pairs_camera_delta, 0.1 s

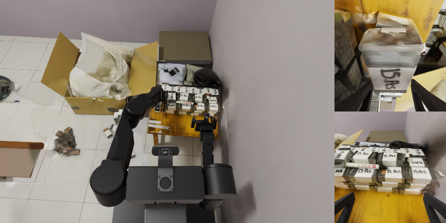R 213 33 1229, -1 -65 76, 100 1 2, 99. L -66 -85 1420, -2 23 97, -100 -1 -2, 55. Camera 1247, 2 -50 -86

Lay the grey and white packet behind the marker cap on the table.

R: position x=+0 y=+0 z=+0 | L: position x=-1 y=-2 z=-5 rotation rx=-0.3 ry=-0.2 rz=-0.1 grip=-1
